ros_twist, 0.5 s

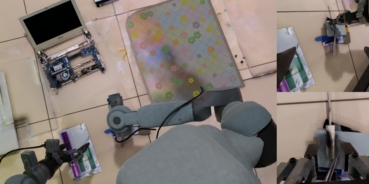R 304 -23 41, 17 -6 -98, -36 -93 0, 27. L 288 169 203, 15 -69 -71, -53 -66 53, 101. Camera 102 27 1467, 17 -12 -98, -58 -81 0

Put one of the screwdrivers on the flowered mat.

right_twist: {linear: {x: 0.002, y: -0.001, z: -0.007}, angular: {x: 0.00, y: -0.01, z: 0.00}}
right_gripper: {position: 0.000}
left_twist: {linear: {x: 0.000, y: 0.000, z: 0.000}, angular: {x: 0.00, y: 0.00, z: 0.00}}
left_gripper: {position: 0.101}
